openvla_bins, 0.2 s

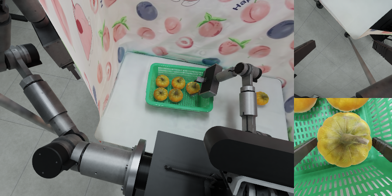R 269 -57 974, -37 20 91, 33 -88 33, 87. L -253 -107 575, 4 44 90, 54 74 -39, 92. Camera 890, 0 -44 -90

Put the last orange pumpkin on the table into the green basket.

129 120 112 128 128 128 240 128 128 128 128 128 128 255
